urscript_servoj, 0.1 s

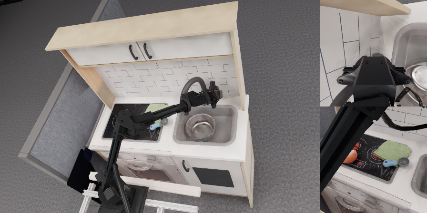R joints -41 41 -15 44 38 16, 433 -283 73, 66 2 -75, -75 -5 -66, 27. Camera -183 -507 896, 51 41 -76, 25 -91 -32
servoj([-0.7239, 0.7100, -0.2623, 0.7757, 0.6699, 0.2855])
rq_move(121)

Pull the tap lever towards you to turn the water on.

servoj([-0.7736, 0.6693, -0.1382, 0.9228, 0.6297, 0.1102])
rq_move(127)
